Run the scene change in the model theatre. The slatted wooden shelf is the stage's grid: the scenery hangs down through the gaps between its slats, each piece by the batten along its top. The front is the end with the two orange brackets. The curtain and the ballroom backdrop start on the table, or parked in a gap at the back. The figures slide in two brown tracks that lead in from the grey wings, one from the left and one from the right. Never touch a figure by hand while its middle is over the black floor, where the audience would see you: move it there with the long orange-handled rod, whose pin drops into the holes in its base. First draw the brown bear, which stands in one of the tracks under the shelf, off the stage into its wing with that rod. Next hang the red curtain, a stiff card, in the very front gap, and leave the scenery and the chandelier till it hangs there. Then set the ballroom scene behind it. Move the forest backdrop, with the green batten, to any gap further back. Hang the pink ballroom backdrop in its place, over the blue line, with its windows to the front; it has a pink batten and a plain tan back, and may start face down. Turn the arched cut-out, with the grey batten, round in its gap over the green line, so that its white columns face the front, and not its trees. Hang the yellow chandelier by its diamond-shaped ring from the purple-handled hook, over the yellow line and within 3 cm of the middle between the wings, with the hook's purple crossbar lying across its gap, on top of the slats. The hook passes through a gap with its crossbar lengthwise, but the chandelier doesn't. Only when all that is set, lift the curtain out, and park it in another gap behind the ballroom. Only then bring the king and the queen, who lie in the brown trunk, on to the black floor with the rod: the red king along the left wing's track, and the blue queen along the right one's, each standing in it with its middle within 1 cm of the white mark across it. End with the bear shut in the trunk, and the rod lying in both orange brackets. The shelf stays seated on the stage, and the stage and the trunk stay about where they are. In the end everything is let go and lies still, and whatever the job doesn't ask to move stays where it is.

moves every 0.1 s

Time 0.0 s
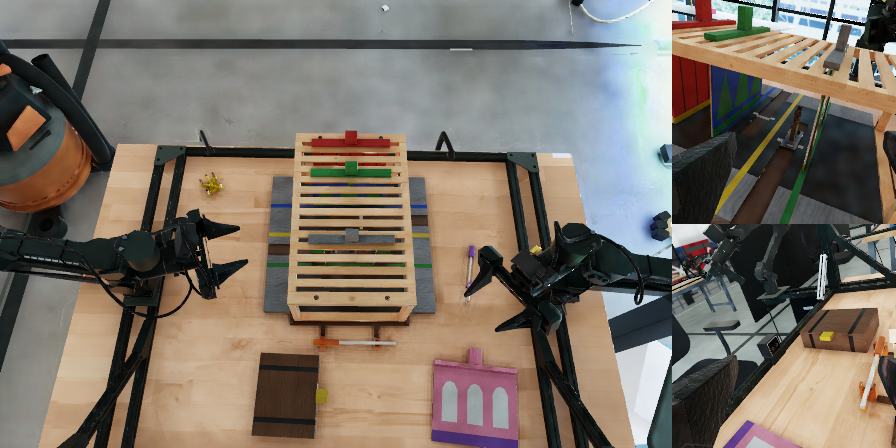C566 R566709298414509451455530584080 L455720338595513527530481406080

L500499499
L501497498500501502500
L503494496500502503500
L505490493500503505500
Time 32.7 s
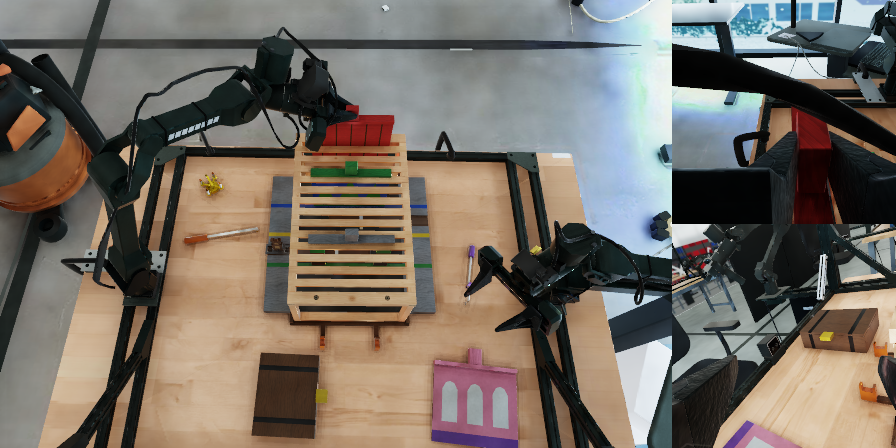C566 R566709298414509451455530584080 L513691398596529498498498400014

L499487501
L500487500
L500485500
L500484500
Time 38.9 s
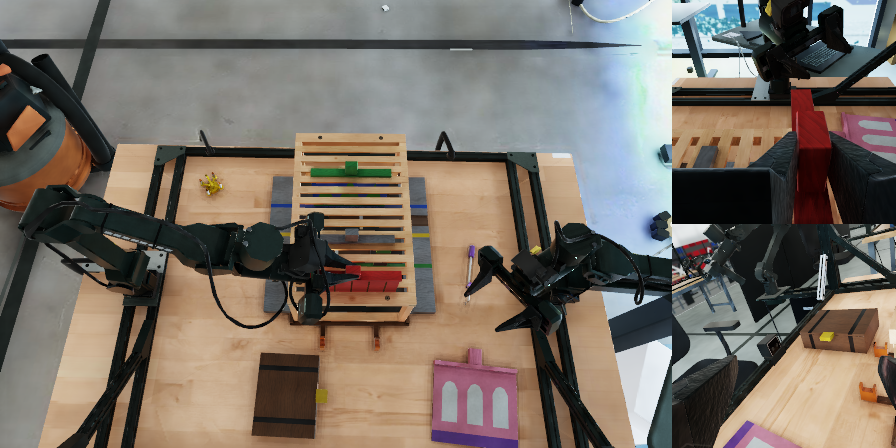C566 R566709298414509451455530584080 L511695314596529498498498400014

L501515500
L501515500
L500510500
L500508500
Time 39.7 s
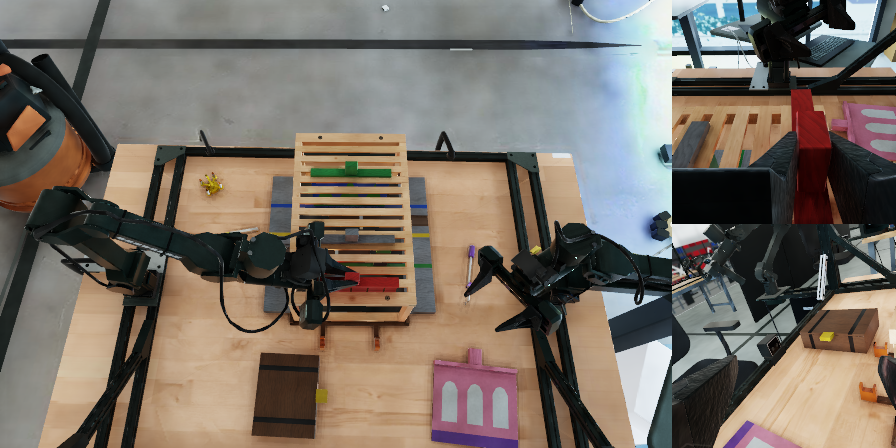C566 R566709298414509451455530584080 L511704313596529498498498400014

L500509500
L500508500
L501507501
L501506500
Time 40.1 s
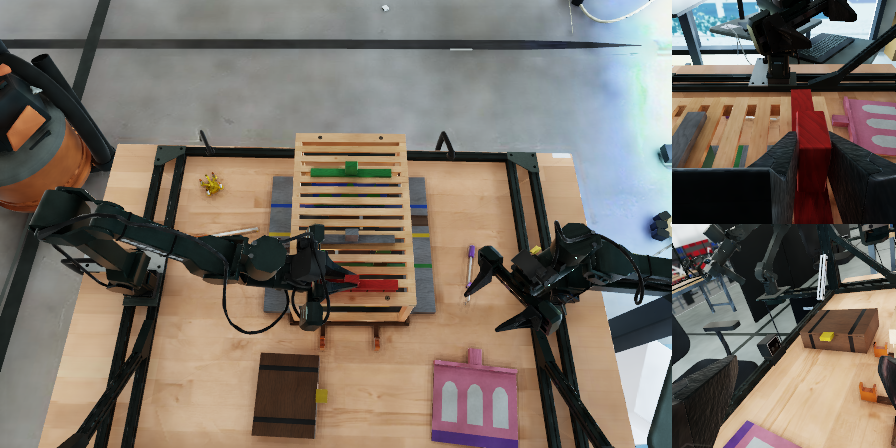C566 R566709298414509451455530584080 L511707313596529498498498400014

L500506500
L500504499
L500504500
L501504500
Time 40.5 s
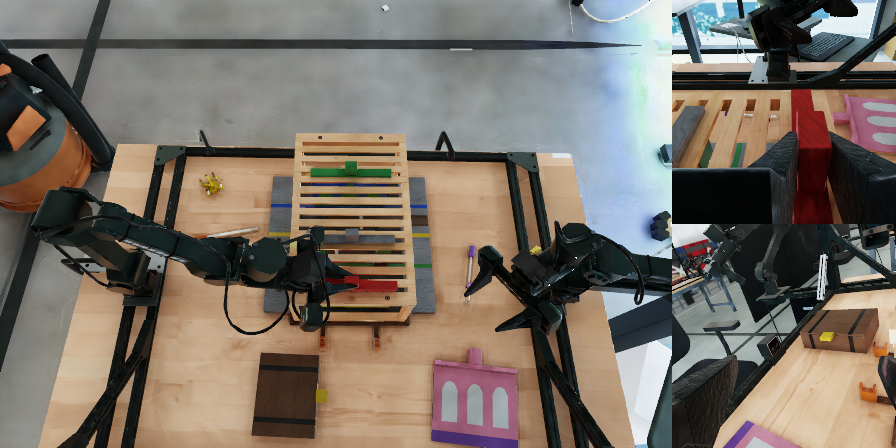C566 R566709298414509451455530584080 L511708313596529498498498400014

L500506500
L500505499
L500505499
L501504500
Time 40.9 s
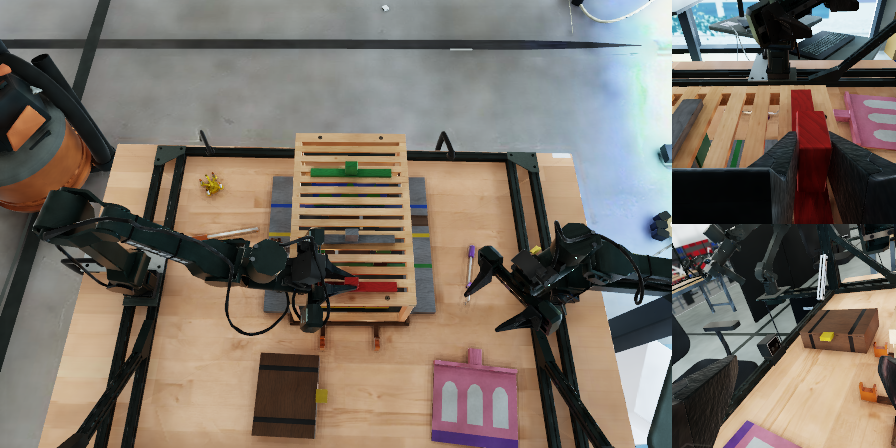C566 R566709298414509451455530584080 L511710313596529498498498400014

L501504500
L500505500
L500505499
L500503500
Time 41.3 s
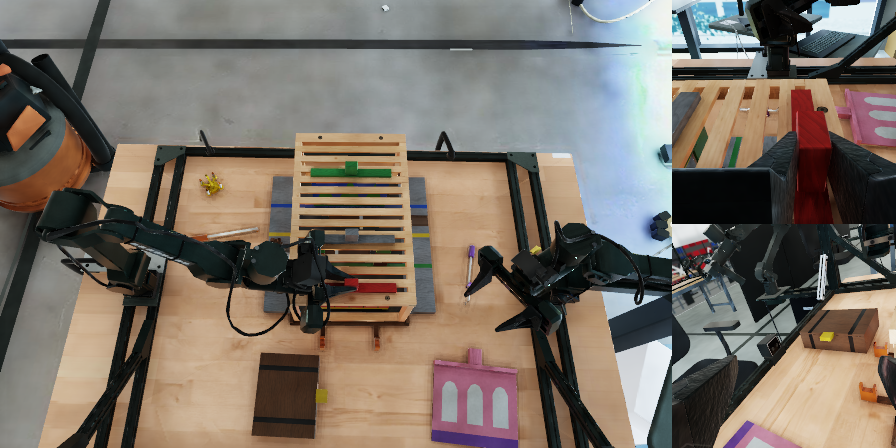C566 R566709298414509451455530584080 L511712313596529498498498400014

L500502500500500500514
L500500500500500500511
L500500500500500500509
hold
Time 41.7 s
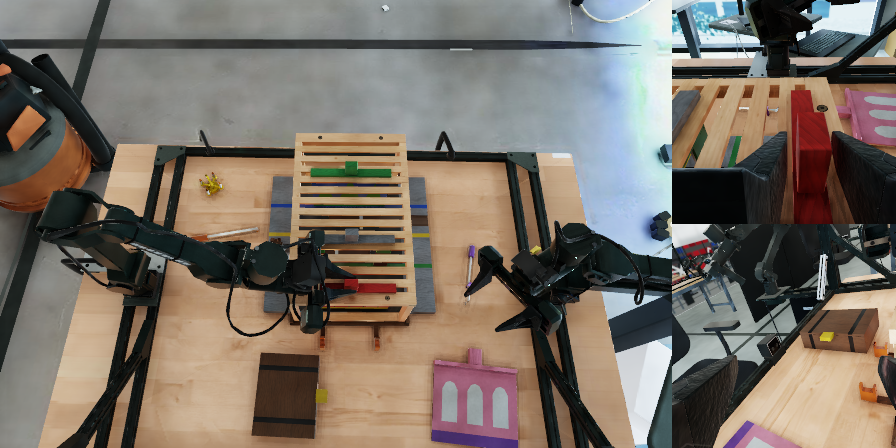C566 R566709298414509451455530584080 L511712313596529498498498400024

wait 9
L498500500
L496499501
L494499500
L494499501
L495500500
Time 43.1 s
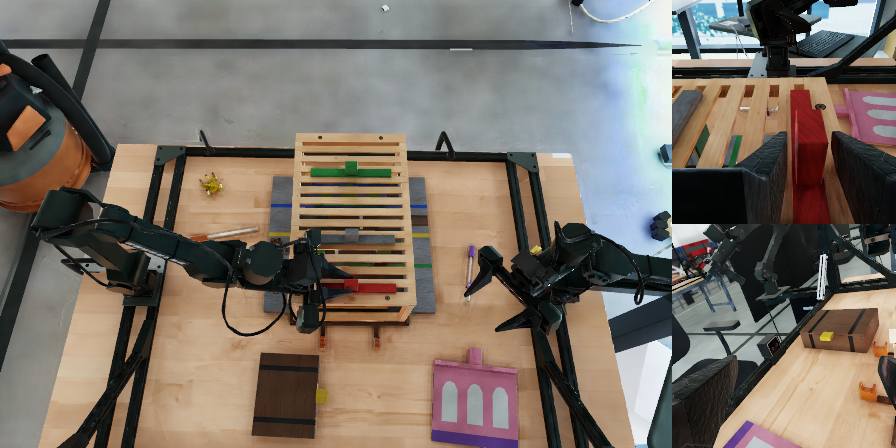C566 R566709298414509451455530584080 L510712313596529497498498400024

L495499500
L495499500
L495500500
L495499500
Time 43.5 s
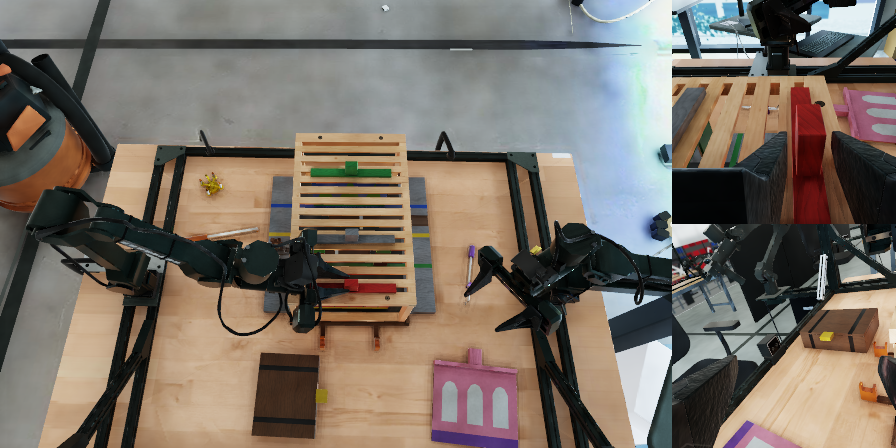C566 R566709298414509451455530584080 L508711313596529497498498400024

L495499500
L495499500
L494499500
L495500500
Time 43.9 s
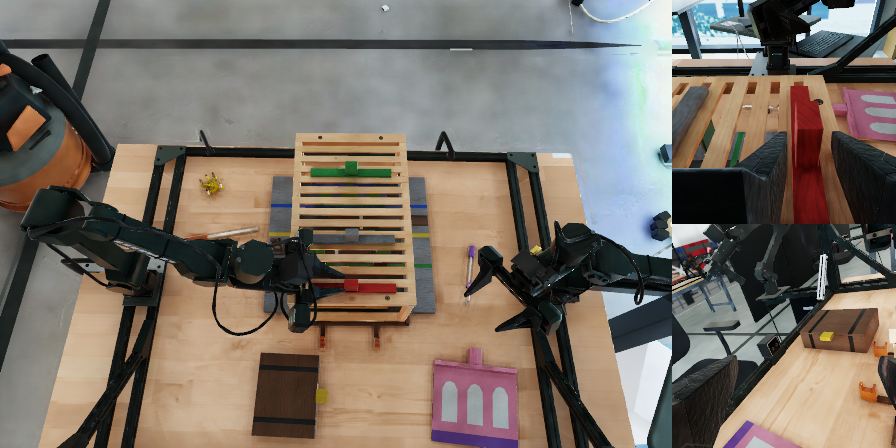C566 R566709298414509451455530584080 L506710313596529497498498400024

L497500499
hold
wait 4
L497500510501500501500
L491499529504501501500
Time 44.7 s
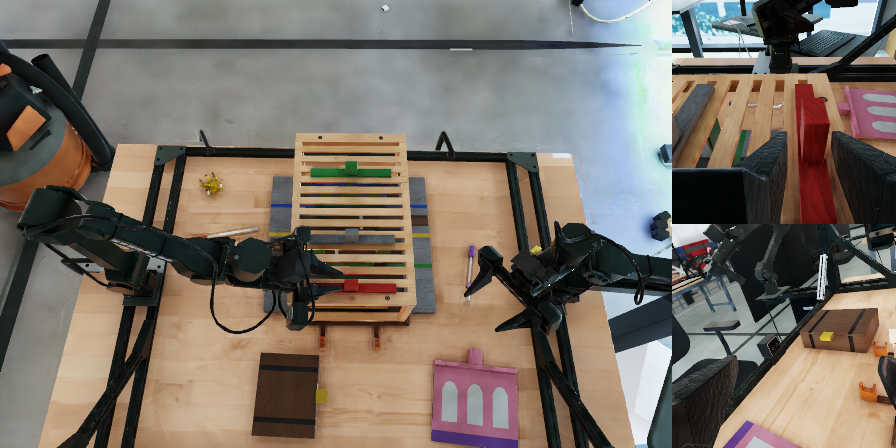C566 R566709298414509451455530584080 L504710316596529498499498400024

L482499551508501502500
L473499559510502502500
L470500552510502502500
L478501534507501501500
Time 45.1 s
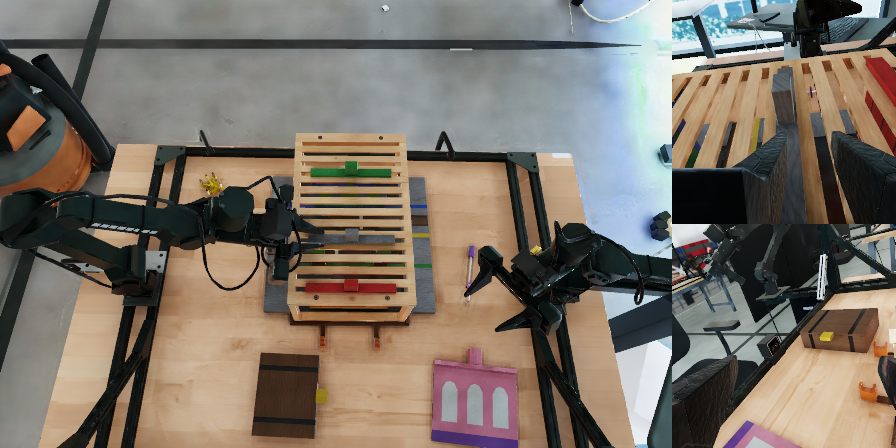C566 R566709298414509451455530584080 L496710336595532499496508400024

L490500514
L498499502
hold
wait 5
L504499507
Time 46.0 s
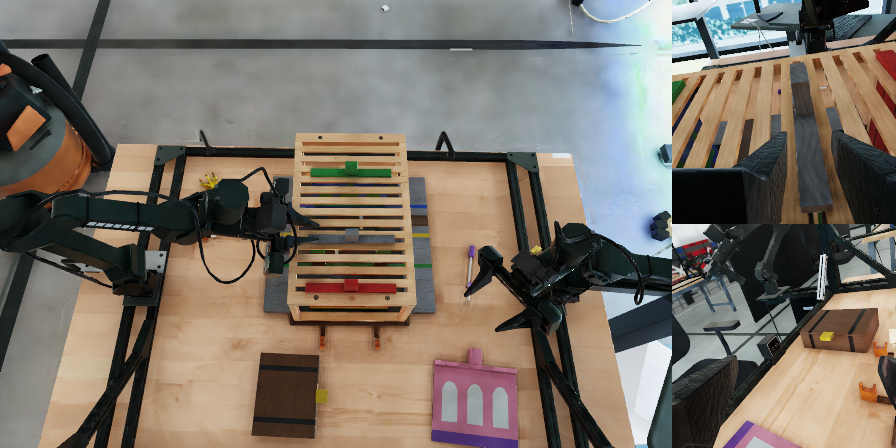C566 R566709298414509451455530584080 L494709340595532499496511401024

L514497525497500500500
L523496550495499500500
L525497571493499499500
L519500582493499498500
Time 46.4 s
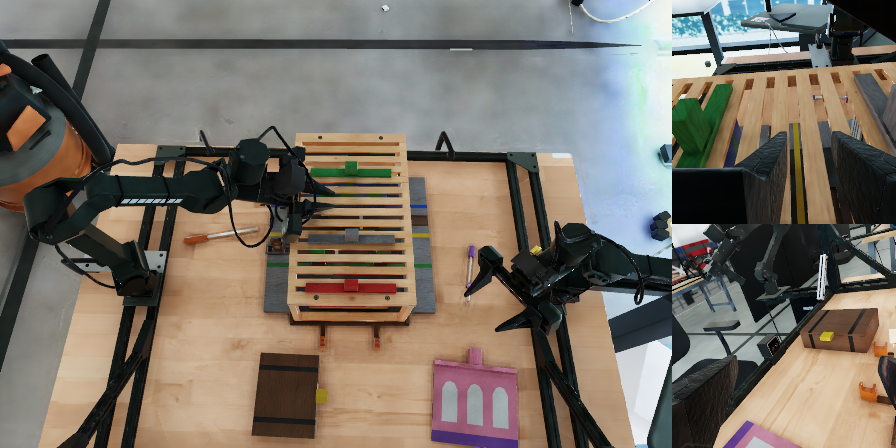C566 R566709298414509451455530584080 L502709361595531498498503400024

L509503576494499498500
L503504551496499499500
L500502521
L500501504
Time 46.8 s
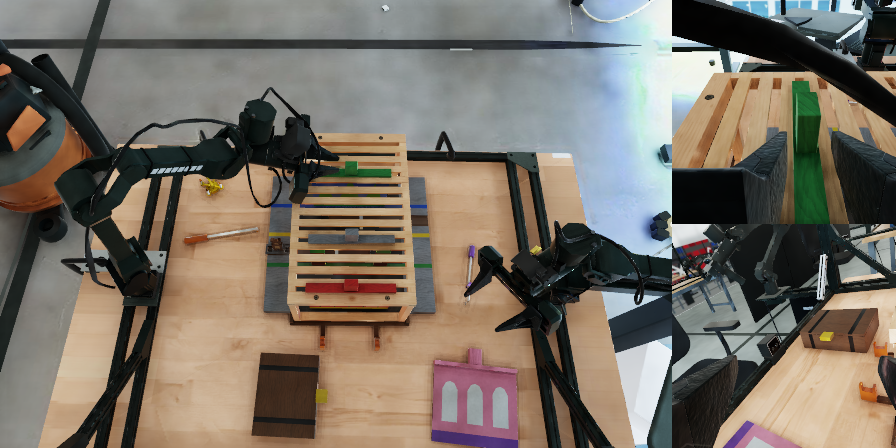C566 R566709298414509451455530584080 L504710378596529498499497400024

hold
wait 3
L506503499500500500506
L512503499500501500506
L515504500
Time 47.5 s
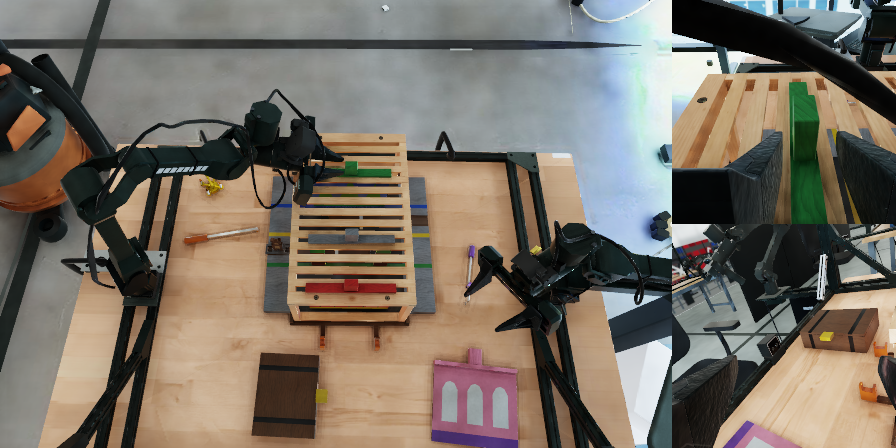C566 R566709298414509451455530584080 L507711378595530497498498400029

L509502501
L507503501
L509503501
L511502500
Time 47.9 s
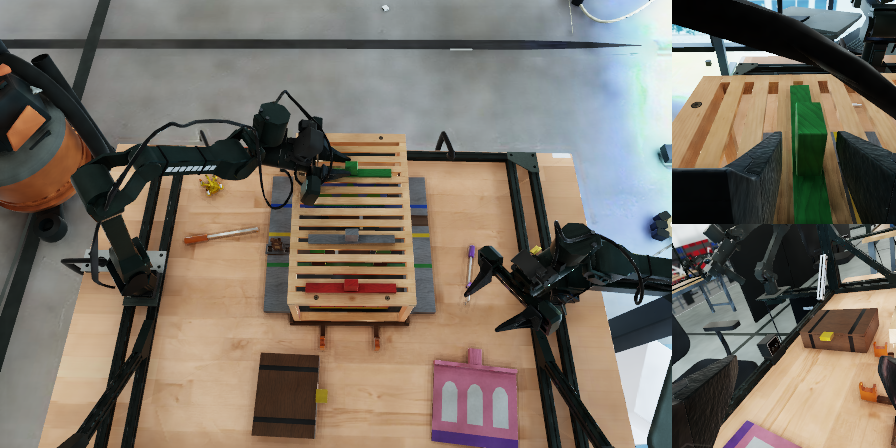C566 R566709298414509451455530584080 L511712378595530497498498400029

L511502500
L506502500500500499470
L502500501500499499470
L500500500500500500483
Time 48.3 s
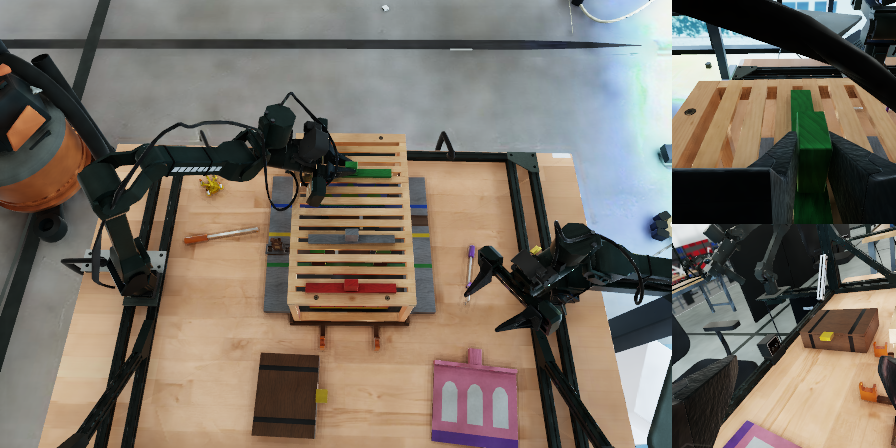C566 R566709298414509451455530584080 L513713378596529497498498400014

L500501501500500500487
L500499501500500500487
L500500500500500500487
L500494500
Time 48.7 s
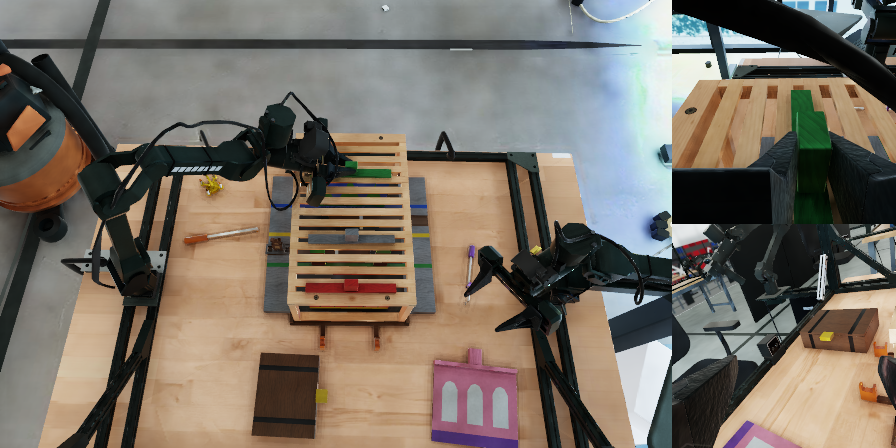C566 R566709298414509451455530584080 L513713378596529497498498400014

L500488500
L500484500
L500484500
L499484500
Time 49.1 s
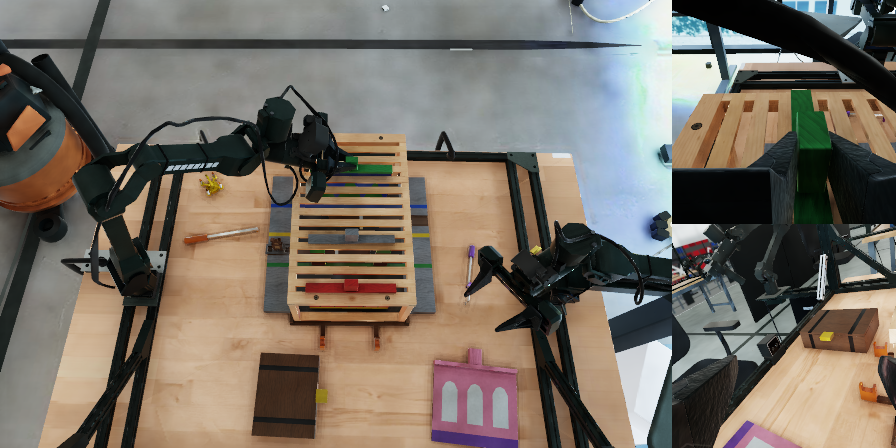C566 R566709298414509451455530584080 L513707378596529497498498400014

L499487500
L500487499
L500486500
L500483500
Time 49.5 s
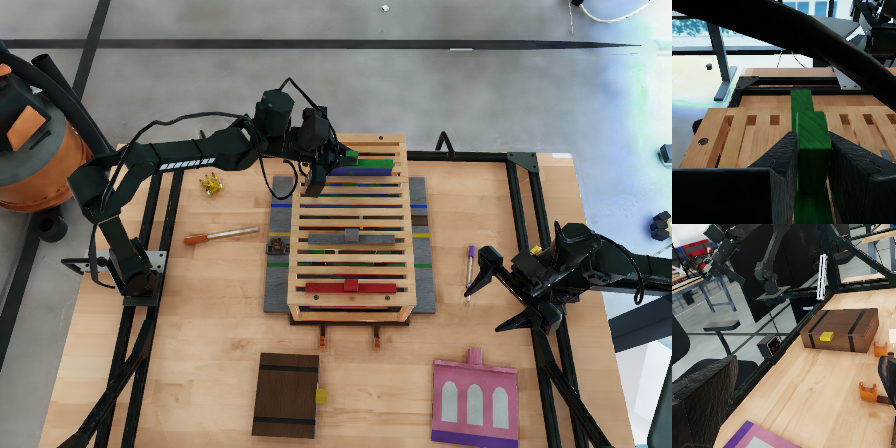C566 R566709298414509451455530584080 L513702378596529497498498400014

L500484500
L500484500
L500487501
L499487500
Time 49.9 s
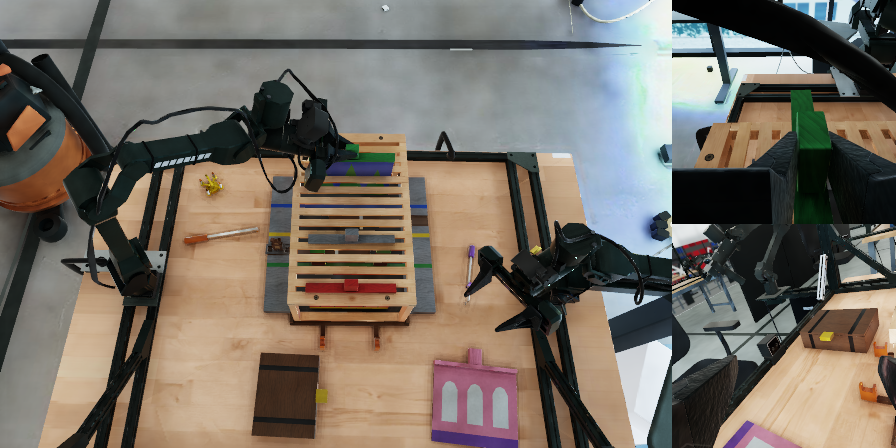C566 R566709298414509451455530584080 L513697378596529497498498400014

L499486500
L500484500
L500483500
L500483499
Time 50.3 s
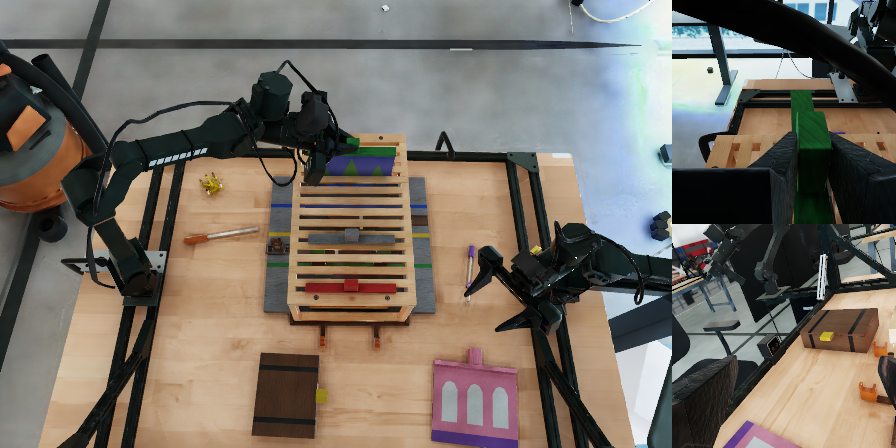C566 R566709298414509451455530584080 L513691378596529497498498400014

L499486500
L499486500
L499486501
L500484500
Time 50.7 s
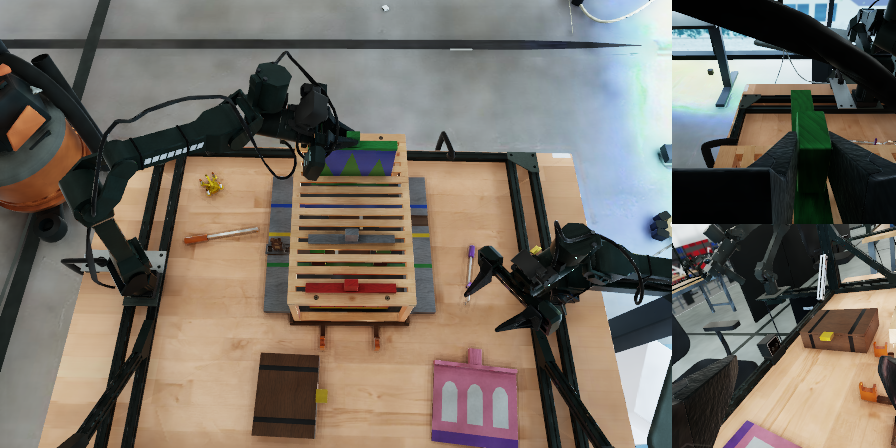C566 R566709298414509451455530584080 L513686378596529497498498400014

L499484500
L499484500
L500487500
L500486499
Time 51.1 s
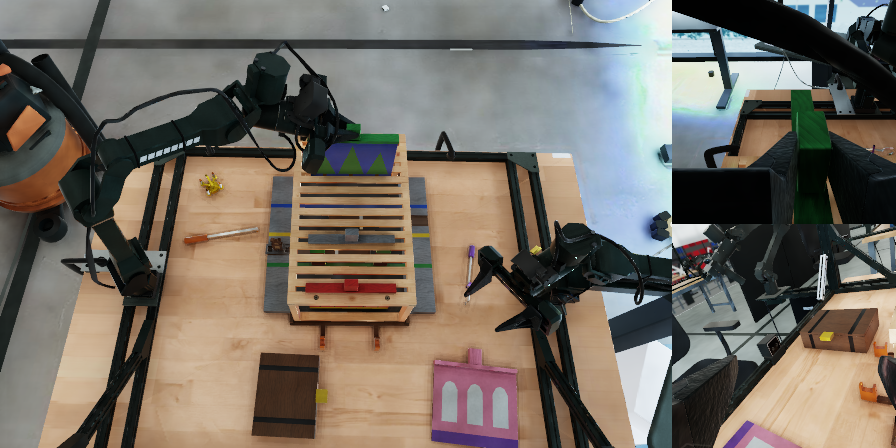C566 R566709298414509451455530584080 L513680378596529497498498400014

L500485499
L499484500
L499484501
L500485500
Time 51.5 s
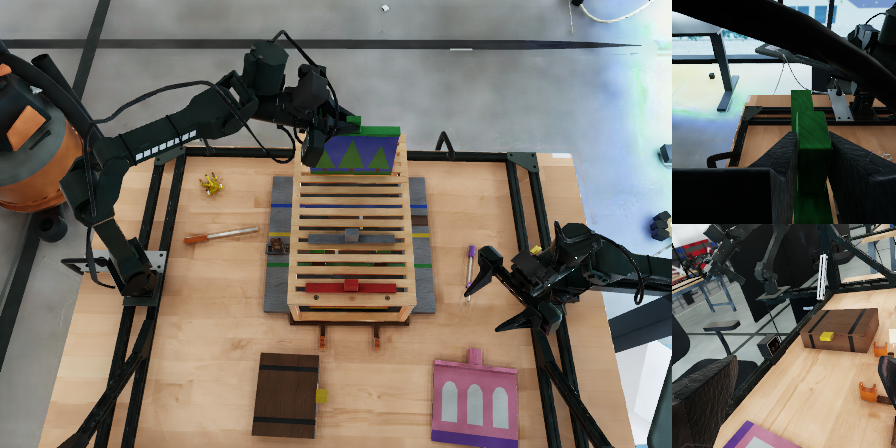C566 R566709298414509451455530584080 L513674378596529497498498400014

L500487500
L500494500
hold
hold
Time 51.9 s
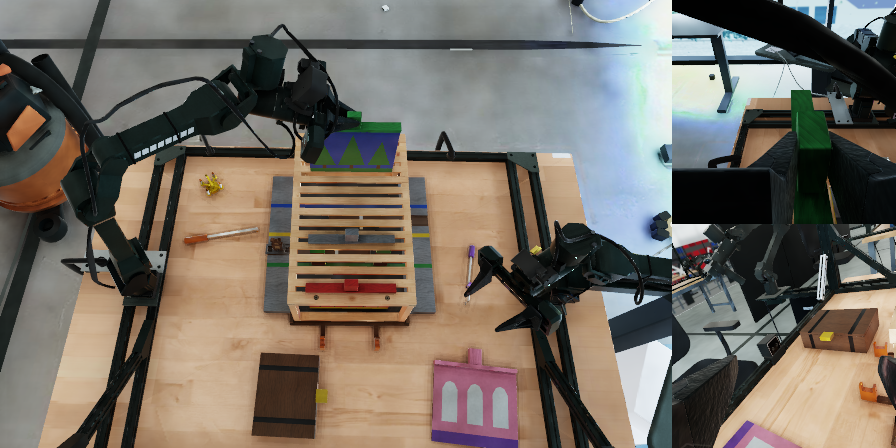C566 R566709298414509451455530584080 L513672378596529497498498400014

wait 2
L501499512
L502498538
L499497559501499500490
L496497552
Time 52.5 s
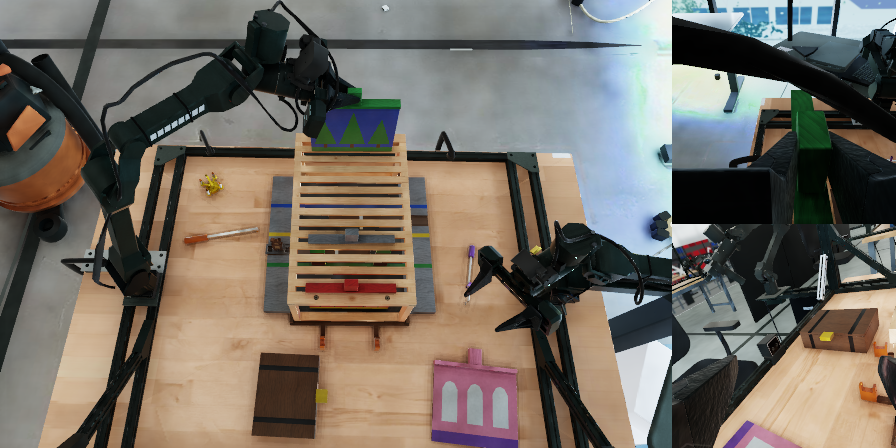C566 R566709298414509451455530584080 L513671394596529498499498400014

L497499525
L500499505
hold
hold
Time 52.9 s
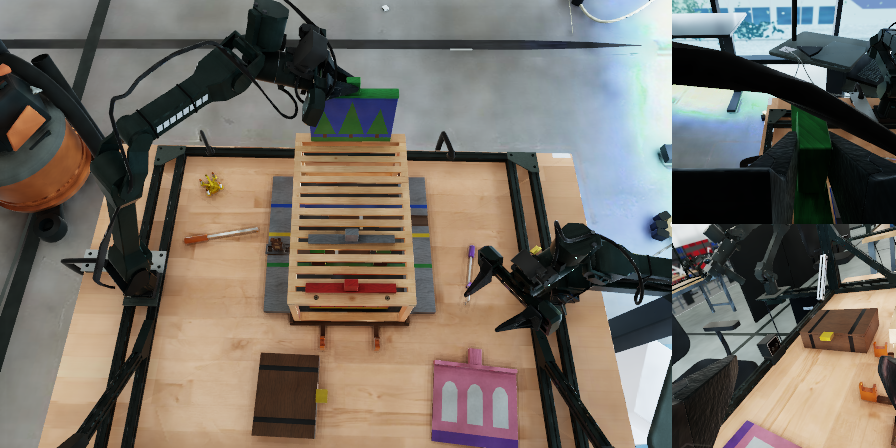C566 R566709298414509451455530584080 L513671398596529498499498400014

hold
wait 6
L500506501
L501512501
L501516501
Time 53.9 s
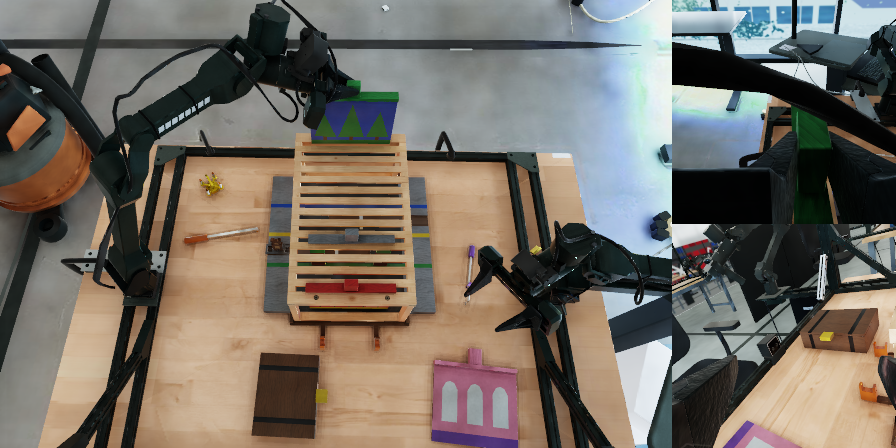C566 R566709298414509451455530584080 L513675398596529498499497400014

L501515500
L501514500
L500514501
L500510501
